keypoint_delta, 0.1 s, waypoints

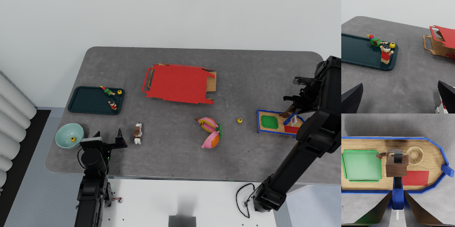R 512 723 455, -1 100 -1, 99 1 -16, 12. L -259 762 383, 2 24 97, 98 -18 3, 88. Camera 872, -1 85 53, 100 1 0

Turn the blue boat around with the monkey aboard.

R502500501512499502488499500 L500500500
